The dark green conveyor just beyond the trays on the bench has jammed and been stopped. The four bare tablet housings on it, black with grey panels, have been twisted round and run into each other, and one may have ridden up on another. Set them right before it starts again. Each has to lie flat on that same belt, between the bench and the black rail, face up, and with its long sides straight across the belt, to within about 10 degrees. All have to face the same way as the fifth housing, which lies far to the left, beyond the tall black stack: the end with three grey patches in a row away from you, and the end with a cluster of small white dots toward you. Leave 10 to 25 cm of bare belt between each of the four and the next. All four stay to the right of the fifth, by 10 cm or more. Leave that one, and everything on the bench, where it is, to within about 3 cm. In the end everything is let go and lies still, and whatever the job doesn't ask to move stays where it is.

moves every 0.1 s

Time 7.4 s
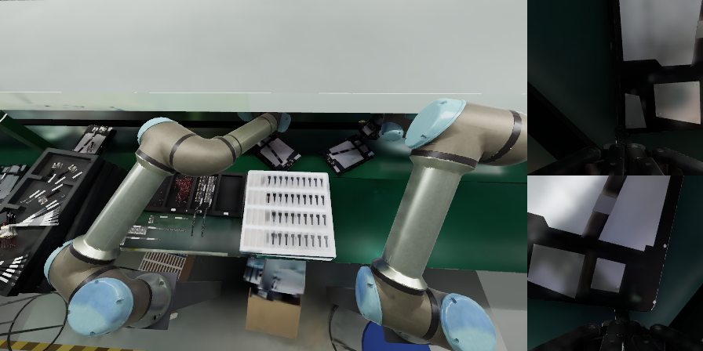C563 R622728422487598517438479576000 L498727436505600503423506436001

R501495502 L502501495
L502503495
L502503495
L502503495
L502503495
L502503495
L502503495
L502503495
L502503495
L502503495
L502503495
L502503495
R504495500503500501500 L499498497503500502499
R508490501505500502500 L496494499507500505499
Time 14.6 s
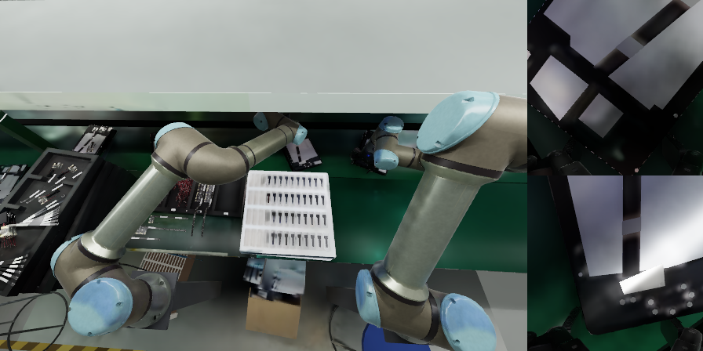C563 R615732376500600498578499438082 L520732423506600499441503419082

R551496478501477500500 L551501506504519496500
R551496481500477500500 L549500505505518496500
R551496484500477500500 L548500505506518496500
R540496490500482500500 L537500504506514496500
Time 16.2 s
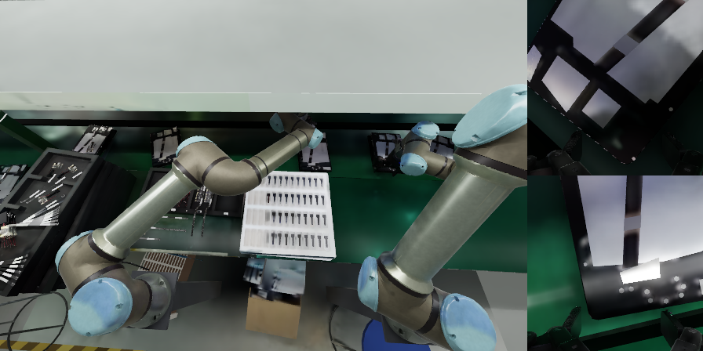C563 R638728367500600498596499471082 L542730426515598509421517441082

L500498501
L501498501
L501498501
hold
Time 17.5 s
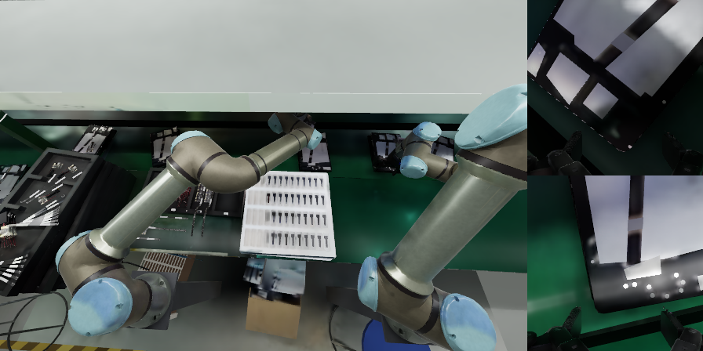C563 R637725367501600504596501471082 L541725427515598515421521442082

R498484498508501501500 L492479498510498499505
R500487498508502501500 L486488499510498500505
R503490497508503501500 L476496497509496501505
R504491498507503501500 L472498497508495501500
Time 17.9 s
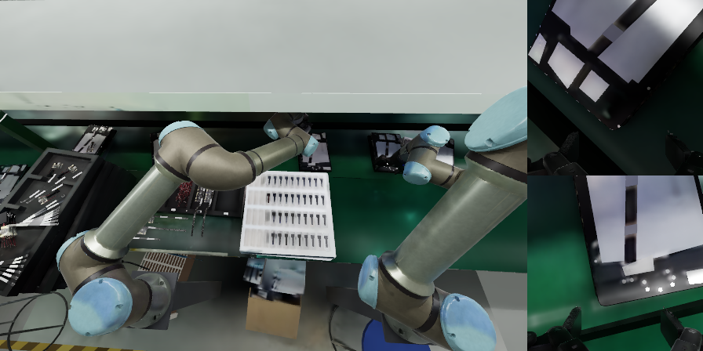C563 R637720366500599514595504469082 L534721426514595527424528442087

R506493497506504501500 L464500495506493501500
R508494498506504502500 L459501495505493502500
R510496498505505502500 L452500495504492503500
R511496498504505502500 L449500495504492503500
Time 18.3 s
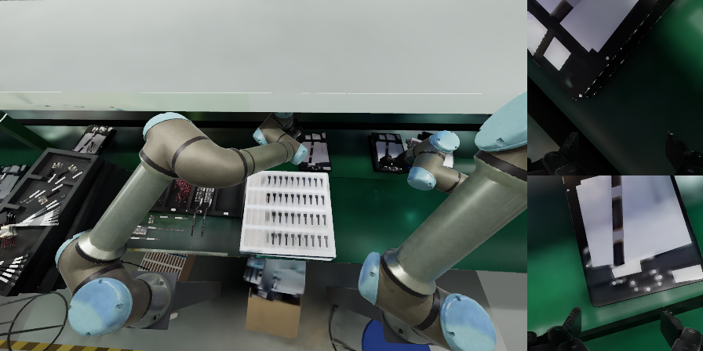C563 R640718366499598521593509464082 L519721424509593535428530437087

R512498498503505502500 L444500494502490503500
R513498499503505502500 L441501494501490504500
R515499499503506503500 L437500493500489504500
R515501499502507503500 L435500493500490505500
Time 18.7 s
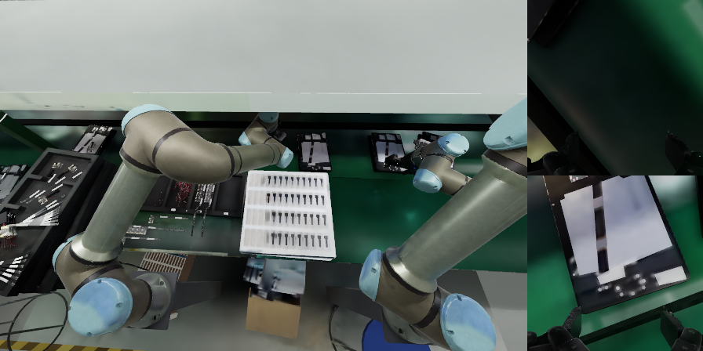C563 R645716365498597525590513458082 L497722422500593536436528429087

R516502499502507503500 L432499492499489505500
R516503499501506503500 L431500492499489505500
R518503500501506503500 L428499492499488504500
R518503500501507503500 L427499492499488505500
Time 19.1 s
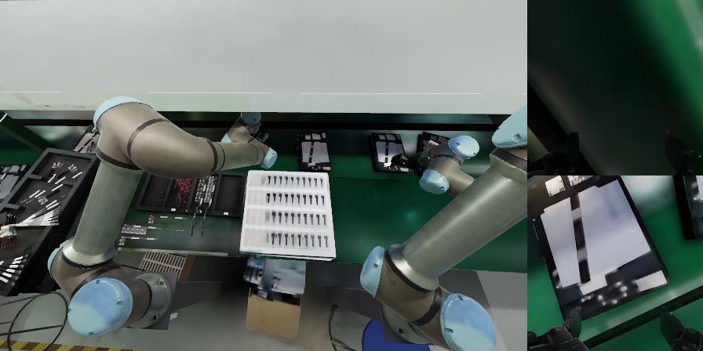C563 R652717366497596527585516451082 L471722419489593534445523420087

R518504500501507503500 L425498492499487505500
R518504500500507503500 L424499491499487505500
R519505501499507503500 L423499491499487505500
R519505501499507503500 L424498491498488505500
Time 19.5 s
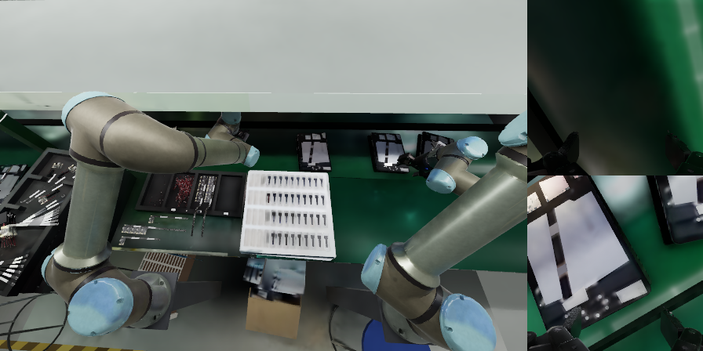C563 R659718366496596527580519443082 L443721416477593530458519411087

R519505501499507503500 L423498491498488505500
R519505501499507503500 L423498491499487504500
R519505501499507503500 L423498491499487504500
R518506501499507503500 L424498491499487504500
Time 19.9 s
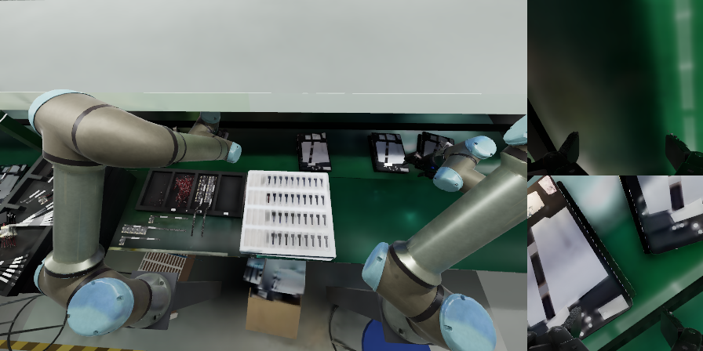C563 R666719367495596527574521436082 L415720413468592524472515405087

R518506502498507503500 L425497491499488503500
R518506502497507502500 L426498491499487503500
R518505502497507502500 L428498492499487502500
R517505502497507502500 L429498492499488502500
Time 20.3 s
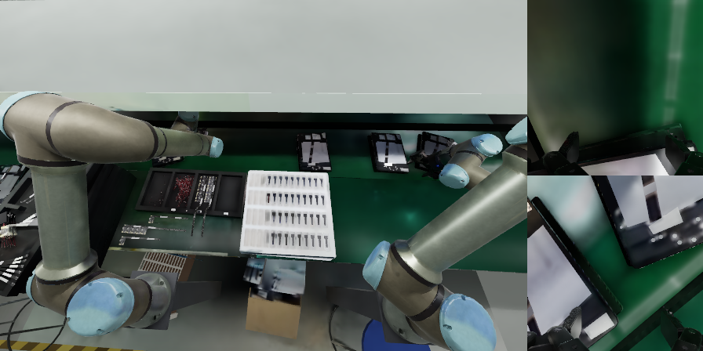C563 R672720368495597524567521429082 L388720410461591517487513402087

R516505503496506502500 L432498493500488500500
R516506503495506501500 L433499493500488500500
R515506503495506501500 L437501494500488498500
R513505504495506501500 L440501494500489498500
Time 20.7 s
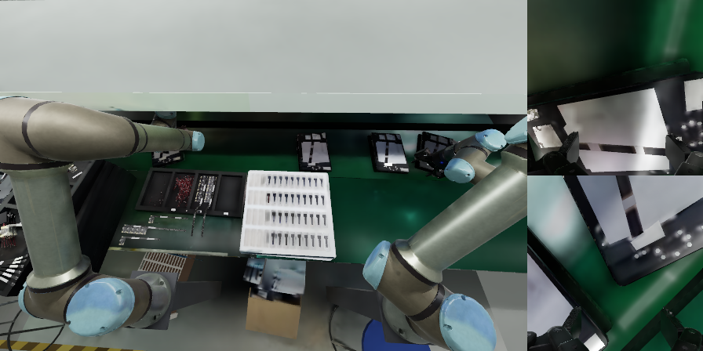C563 R678721369495598519561518423082 L363719408460591512503514401087

R512504505494505500500 L444504494500489496500
R511504505493505499500 L446504495500489495500
R509504505492504499500 L451505496500490493500
R507503505491504499500 L455505496500490493500
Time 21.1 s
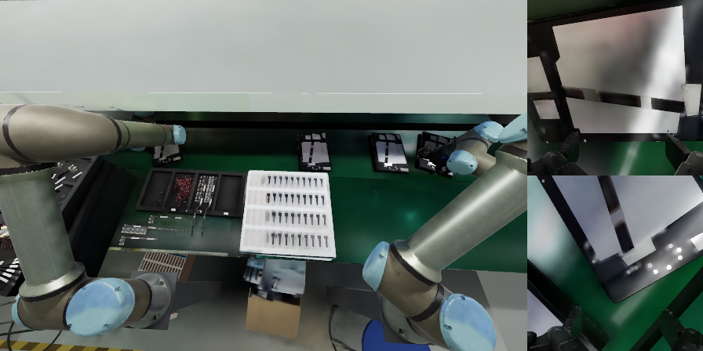C563 R683722371497599510557510418082 L344719406465594507517514402087

R506503505491503499500 L462507497499491493500
R505503505492503498500 L466508498498492493500
R503503504493502498500 L474508499498494493500
R501503504494502498500 L478507500499495493500
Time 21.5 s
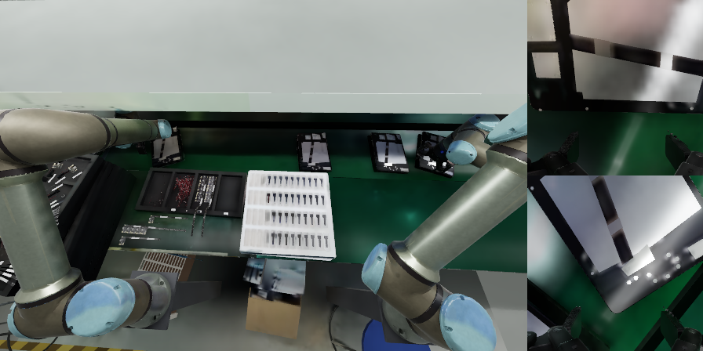C563 R684722373500600501554500416082 L332721406473596503527511404087

R500503501496501500500 L489505500499497496500
R500503500 L495504499
R500502499 L501503498
R500502499 L501502499
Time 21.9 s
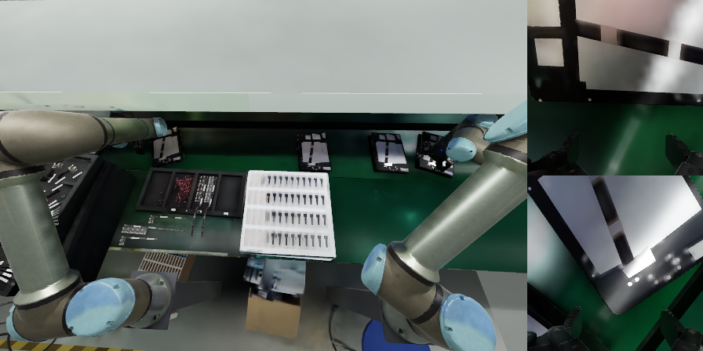C563 R685722374500600498553498415082 L330722406476597502530509405087

R499502499 L501502499
R499502499 L501502499
R499502499 L501502499
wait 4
R502509501 L502509500497499498500
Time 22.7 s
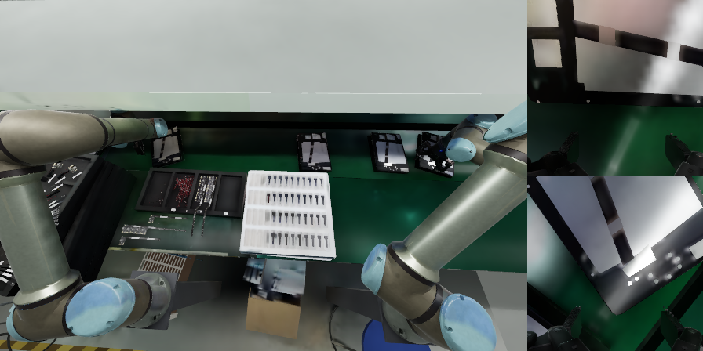C563 R684723374500600498553498415082 L330723406476597501530509405087

R504518502 L504518499495499496500
R505524503 L504526500493499494500
R505524503 L503528499493499494500
R505519503 L503522501496499494500
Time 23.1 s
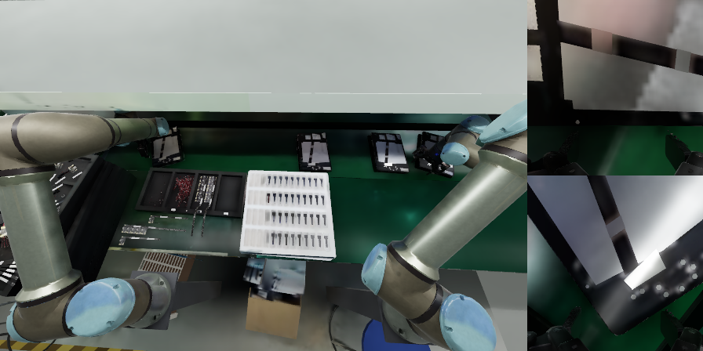C563 R686731374500600498553498415082 L332732406482598493531499405087

R506514503 L504515501499499495500
R508505504 L504506502501500496500
R510501505 L506501503501500497500
R508498503 L508498504501501496500
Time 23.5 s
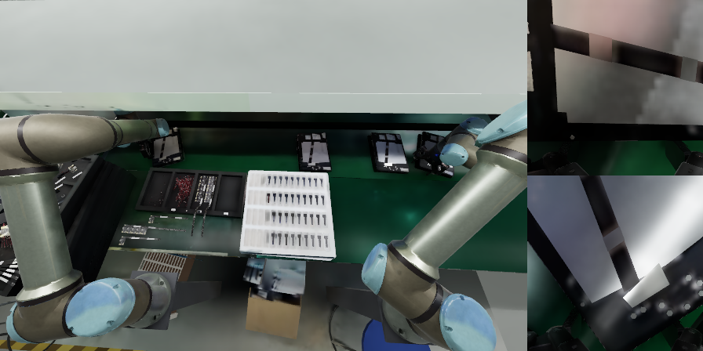C563 R689734376500600498553498415082 L334735406487599493531497405087

R505499501 L510498505502503495500
R505498499500498500500 L519498508503507493500
R507498498500497500500 L526498510504509491500
R511498498500496499500 L541497511503512491500
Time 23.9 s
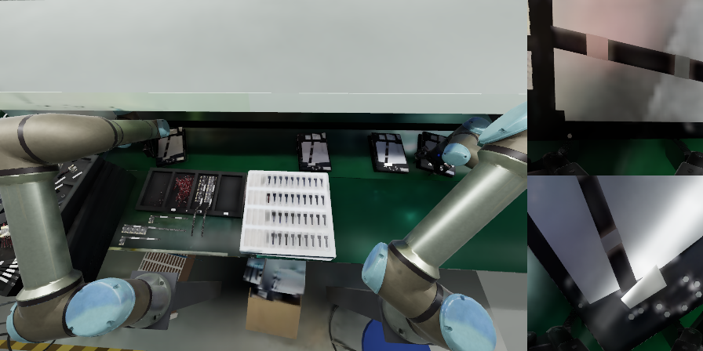C563 R691733375500600498556498417082 L342735408496600497522498403087

R514497497500495499500 L550496511502514493500
R516497497500494500500 L556496509501515496500
R516498496500494500500 L555496509501515497500
R515498497500495500500 L557496507500513498500
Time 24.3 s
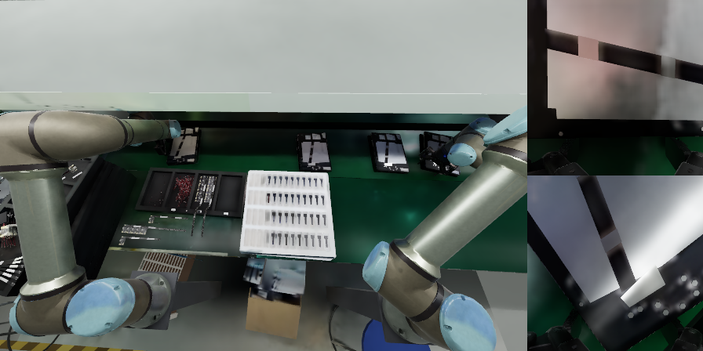C563 R696733374500600498561498421082 L362735411502600498504498400087

R515498497500495500500 L557496506500512499500
R516498497500494500500 L557496503500507500500
R515498497500494500500 L556497500501503500500
R515498497500494500500 L556496499
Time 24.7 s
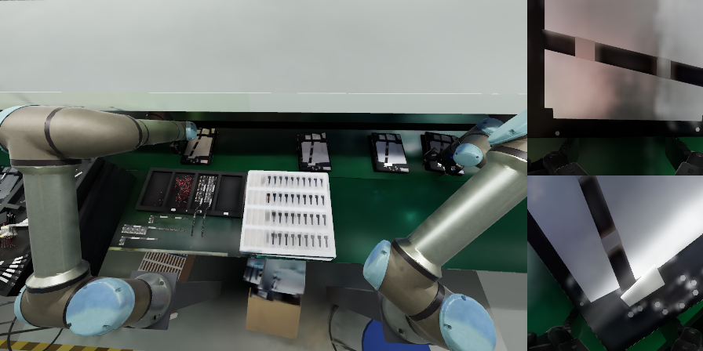C563 R701732372500600498567499426082 L383734412502600497496497400087

R515498497500495500500 L556496499
R516499497500494500500 L557495500
R515498497500494500500 L557495500
R515498497500494500500 L557495499500500501500
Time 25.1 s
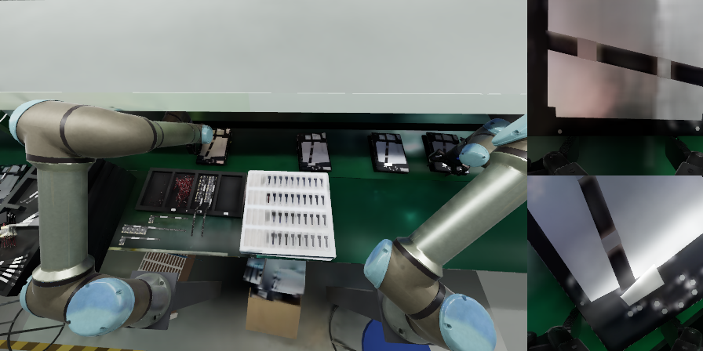C563 R706732371500600498572499431082 L403734411501600498496498400087

R515498497500495500500 L557496499
R516498497500495500500 L557496498
R516498497500494500500 L557496500
R515498498500494500500 L556496499
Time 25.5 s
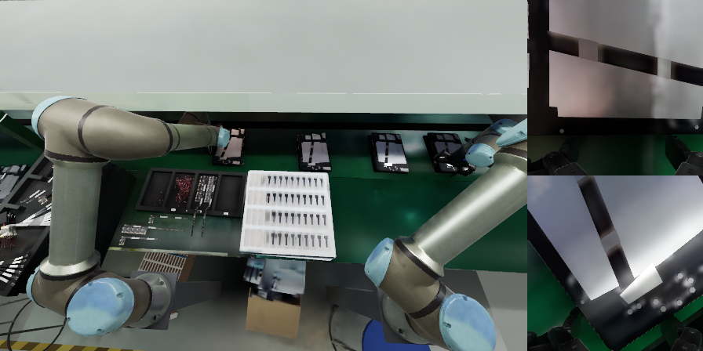C563 R712731370500600498577499436082 L424733410500600497496497400087

R514499498500494500500 L555497500
R511498499500496500500 L543498498
R509498499500497500500 L532498499
R503494498 L513494500
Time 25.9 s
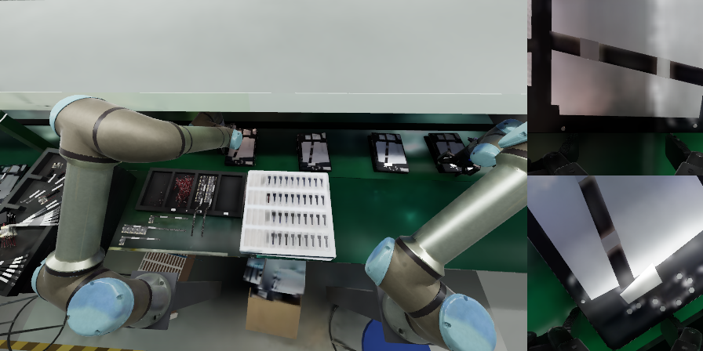C563 R715731370500600498580499440082 L439732410500600498496498400087

R500490497 L504490501
R498491498 L498491501
R500494500 L498494501
R500498500 L499498501
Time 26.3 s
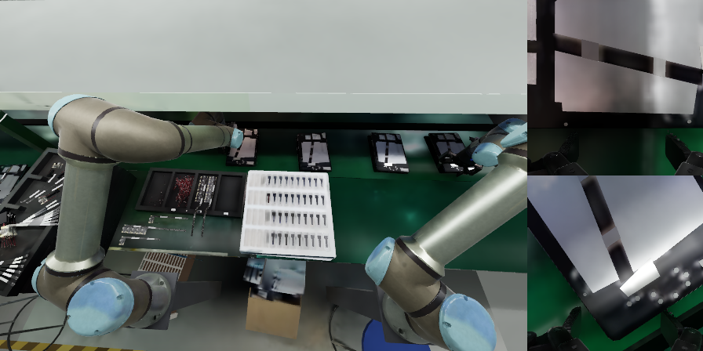C563 R715729369500600498580499441082 L439730409500600497496497400087

R500498500 L499498501
R501498501 L499497502
L499497502
L500498501
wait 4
R497496498502500499500 L497496501505500500500
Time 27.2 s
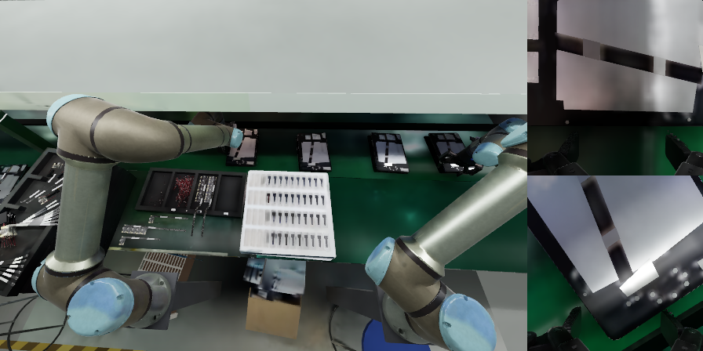C563 R715728369500600498580499441082 L439730410501600498496498400087

R493492497504500499500 L493492502509500500500
R489486495507500500500 L488486502514500500500
R488483494509500500500 L487482502516500500500
R486479487510500500505 L487480489518500500500
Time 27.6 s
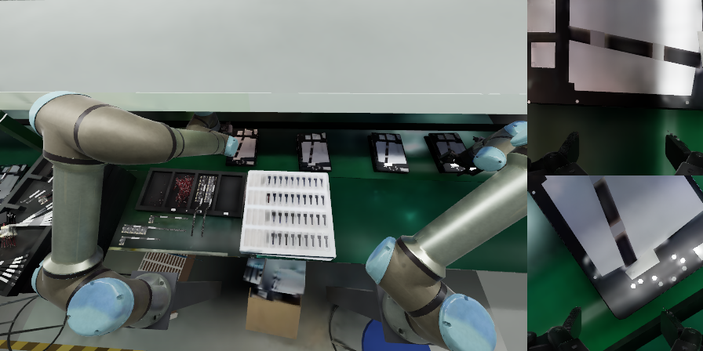C563 R711723367501600508580504441082 L435724410501599516496516401087

R485477481510500500505 L489480478519501499500
R484472473509500500505 L491478462517501499500
R483469469508500500500 L492476456515501500500
R483466464507501500500 L493470448510501500500
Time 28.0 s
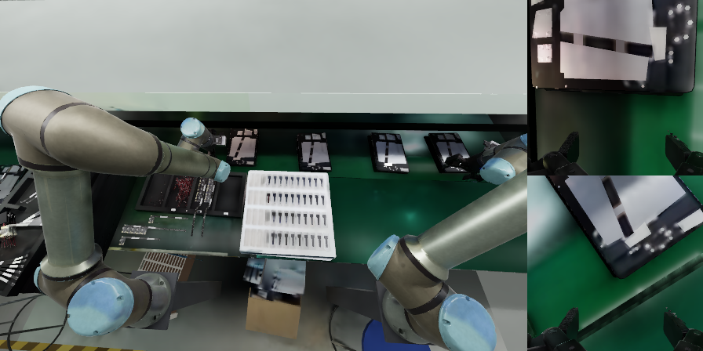C563 R705712357501598519580510441087 L431716397502593536495536407087

R483466463507501500500 L494467446507501500500
R484466462506501500500 L495464445
R484467463505500499500 L497464446501501501500
R486470465504500500500 L498465450498501501500
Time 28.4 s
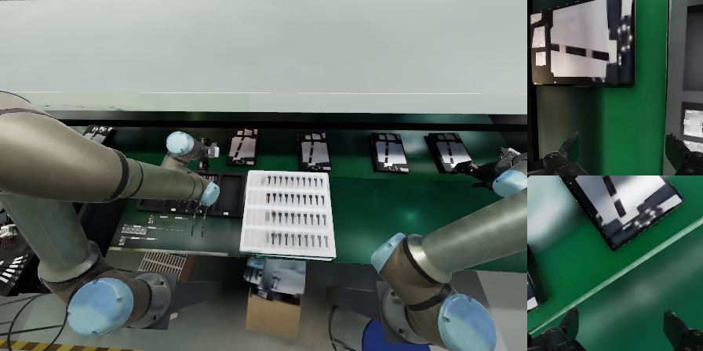C563 R699700343502597526580514442087 L429703377502592540494540409087

R487473468504500500500 L498467453497501501500
R489479474 L498473462496501501500
R491483479502501500500 L499477468496501501500
R495491488 L500488482
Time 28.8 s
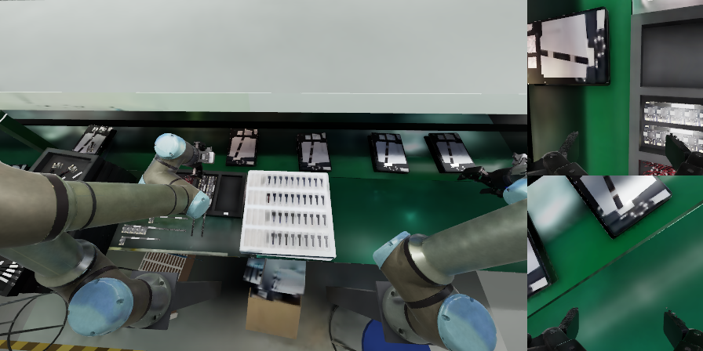C563 R696692334502596529580516442087 L429692363502593536493536407087

R498497495 L500496492
L500502499
hold
hold
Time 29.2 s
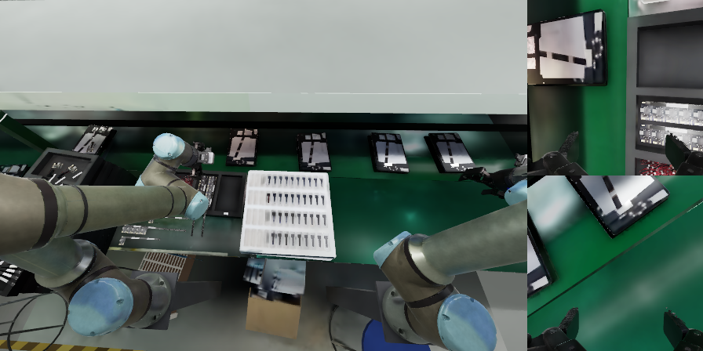C563 R696691334502596529579516441087 L429692362502593536493536407087

hold
hold
hold
hold
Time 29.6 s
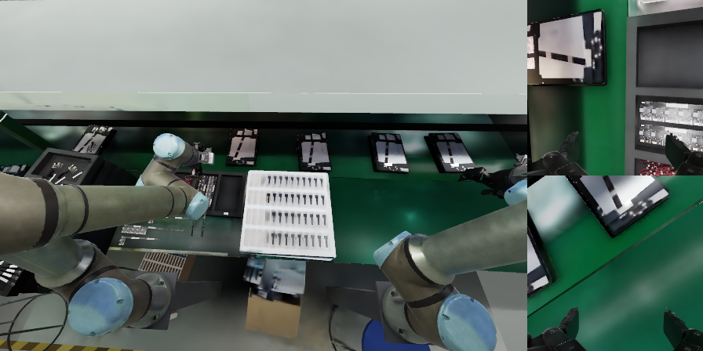C563 R696692334502596529579516441087 L429692362501594535493535407087

hold
hold
hold
hold
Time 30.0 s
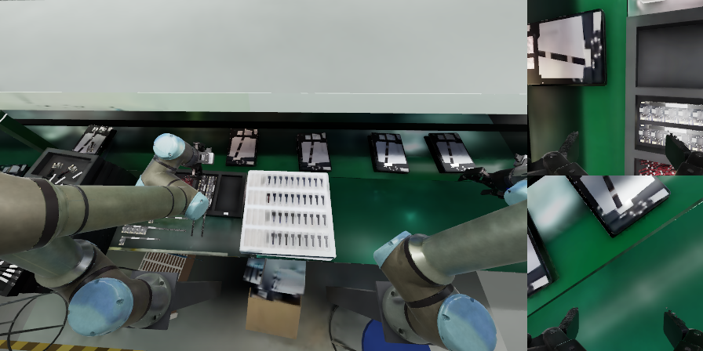C563 R696692334502596529579516441087 L429692362501594535493535407087

done
